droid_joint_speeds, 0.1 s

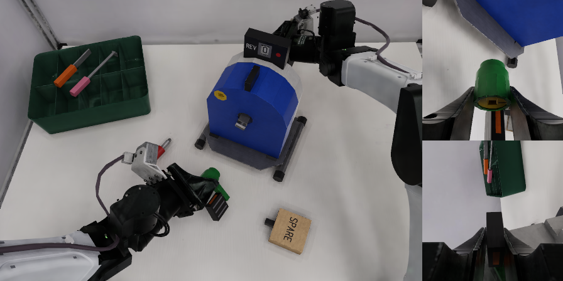R joints 12 134 101 8 -52 70, 528 -33 171, 39 89 -26, -10 -24 -97, 19. L joints -48 79 12 45 -16 -58, 245 61 91, 81 -48 -33, -8 -65 75, 36. Camera -3 6 703, 50 7 -86, 4 -100 -5

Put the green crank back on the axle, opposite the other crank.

[0.00, 0.00, 0.00, 0.00, 0.00, 0.00, 0.78, -0.11, 0.55, 0.19, 0.68, -0.07, -0.34, 1.00]
